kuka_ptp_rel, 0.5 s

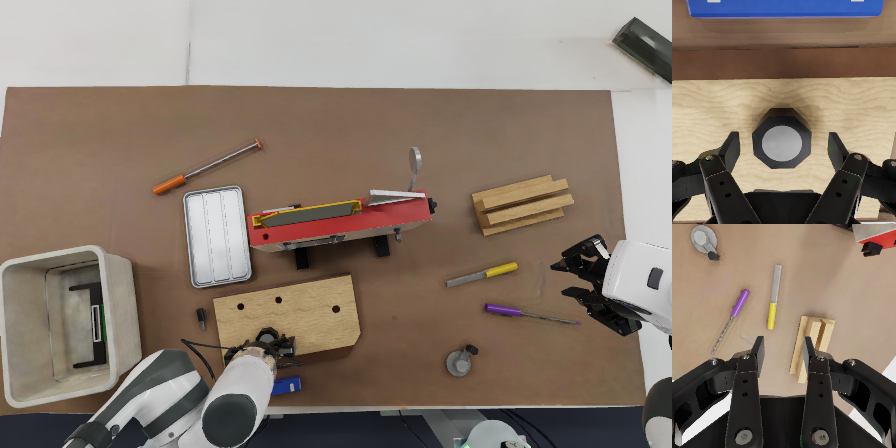R joints 15 -27 -9 -125 -2 105 -104, 438 -357 334, 8 3 -100, 91 39 9, 39. L joints -54 -15 9 -161 17 149 116, 294 157 36, 12 2 -99, -15 99 1, 80. Camera 451 16 885, 13 -3 -99, -1 -100 3

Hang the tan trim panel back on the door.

R: GRIP(39.7)
L: PTP_REL {A1 0.16, A2 0.49, A3 -0.13, A4 -0.03, A5 0.10, A6 0.46, A7 -0.14}
L: GRIP(80.3)
